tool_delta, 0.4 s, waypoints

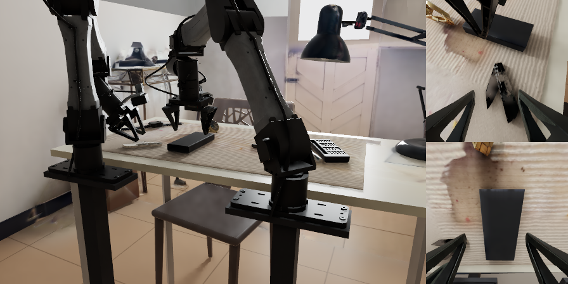R -67 224 957, 1 100 9, 90 2 -43, 98. L -220 241 958, 64 77 -1, -4 2 -100, 73. Camera 279, 0 27 96, 100 0 0

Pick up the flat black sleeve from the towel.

R499506523498499501501 L493503518500499498501
